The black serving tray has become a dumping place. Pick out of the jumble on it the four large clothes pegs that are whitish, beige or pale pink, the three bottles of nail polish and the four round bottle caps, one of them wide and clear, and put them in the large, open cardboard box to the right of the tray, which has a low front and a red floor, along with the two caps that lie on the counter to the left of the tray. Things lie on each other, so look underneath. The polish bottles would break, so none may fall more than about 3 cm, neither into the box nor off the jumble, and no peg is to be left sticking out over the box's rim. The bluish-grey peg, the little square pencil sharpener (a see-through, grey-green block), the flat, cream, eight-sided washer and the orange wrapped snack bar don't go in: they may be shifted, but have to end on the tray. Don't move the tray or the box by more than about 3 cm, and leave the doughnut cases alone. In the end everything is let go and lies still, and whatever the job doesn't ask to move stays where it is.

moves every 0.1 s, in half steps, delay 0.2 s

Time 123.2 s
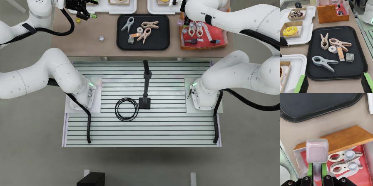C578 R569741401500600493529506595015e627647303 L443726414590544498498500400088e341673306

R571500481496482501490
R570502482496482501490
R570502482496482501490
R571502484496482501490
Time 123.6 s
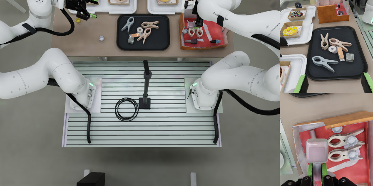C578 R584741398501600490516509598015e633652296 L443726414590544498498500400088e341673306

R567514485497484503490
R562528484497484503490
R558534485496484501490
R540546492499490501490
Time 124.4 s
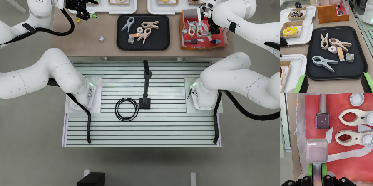C578 R604756393501599486497514599015e636655291 L443726414590544498498500400088e341673306

R500550503
R501540501
R501528501
R501522501
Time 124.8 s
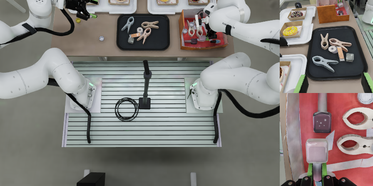C578 R604767393500599486497514599015e634652296 L443726414590544498498500400088e341673306

R501520501
R503520500
R500518500
R500516500
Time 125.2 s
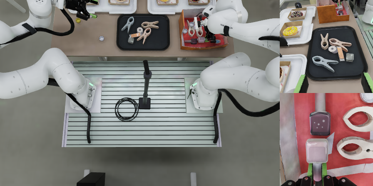C578 R604771393500599486497514599015e633650299 L443726414590544498498500400088e341673306

R500516500
R500514500
R500510500
R500506500
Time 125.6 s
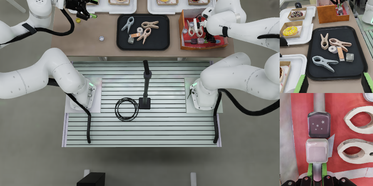C578 R604774393500599486497514599015e632649301 L443726414590544498498500400088e341673306

Re511504500
Re510504499
hold
hold
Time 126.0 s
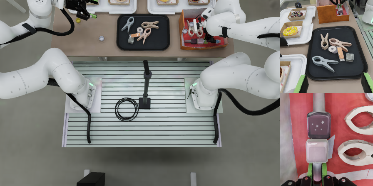C578 R604775393500599486497514599015e632649302 L443726414590544498498500400088e341673306

hold
hold
R501498499500500500517
R500498500500500500517
R500498500500500500517
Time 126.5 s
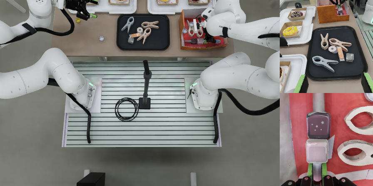C578 R604774393500599486497514599015e633649302 L443726414590544498498500400088e341673306

R500498500500500500510
R500452500
R500404500
R499374499
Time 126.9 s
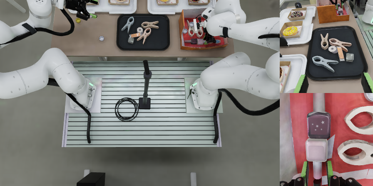C578 R604772393500599486497514599032e634651299 L443726414590544498498500400088e341673306

R496384499
R462408512501500499500
R433418523
R423456525
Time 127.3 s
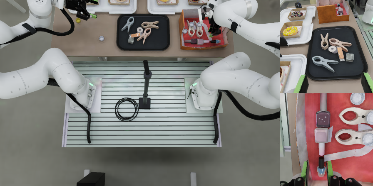C578 R602747395500599487497513599032e637656292 L443726414590544498498500400088e341673306

R433486526500500500500
R436502526
R433498526506500500500
R432496527
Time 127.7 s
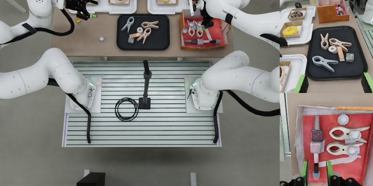C578 R587742399500599489497511599032e635652299 L443726414590544498498500400088e341673306

R433500526
R433502526503502500500
R433500529
R433500526
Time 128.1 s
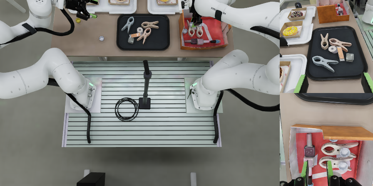C578 R573741405501600491497509600032e630647308 L443726414590544498498500400088e341673306

R435500527503500500500
R432500527
R432500525
R435502527503500500500
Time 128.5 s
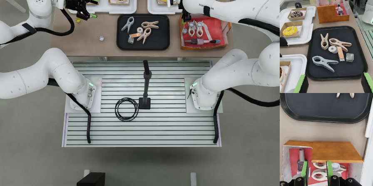C578 R559741410501600493497507600032e623643317 L443726414590544498498500400088e341673306

R433502529
R432504525504500501500
R433510526
R437520528503500500500
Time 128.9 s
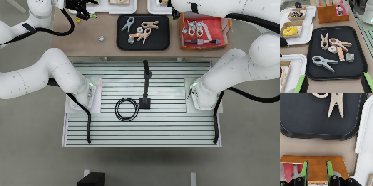C578 R545741415500600495497505600032e614642325 L443726414590544498498500400088e341673306

R437524528
R440530525503502500500
R450532521504502501500
R460532516
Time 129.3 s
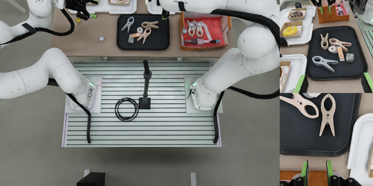C578 R532746420501600497497503600032e605641333 L443726414590544498498500400088e341673306

R469524514
R480514511
R486514508
R486514505503500500500
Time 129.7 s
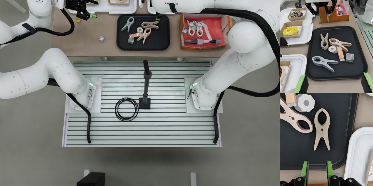C578 R526752422500600498498502600032e599642337 L443726414590544498498500400088e341673306

R484514507
R487512507
R490510507
R490510507
